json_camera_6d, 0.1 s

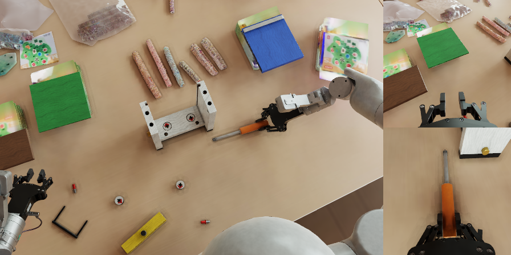R 217 -10 1159, -77 37 52, -31 -93 21, 20. L -386 119 935, 5 -63 77, 100 6 -1, 22. Camera 1126, 0 -28 -96
{"right": {"position": [0.217, -0.010, 1.159], "rotation": [-0.565, 0.000, -0.825, -0.307, -0.928, 0.210], "gripper": 0.020}, "left": {"position": [-0.386, 0.119, 0.935], "rotation": [0.041, -0.771, -0.636, 0.998, 0.065, -0.014], "gripper": 0.022}}

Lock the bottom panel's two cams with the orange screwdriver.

{"right": {"position": [0.217, -0.010, 1.159], "rotation": [-0.564, 0.006, -0.826, -0.306, -0.930, 0.202], "gripper": 0.032}, "left": {"position": [-0.386, 0.119, 0.935], "rotation": [0.040, -0.771, -0.636, 0.998, 0.064, -0.014], "gripper": 0.022}}
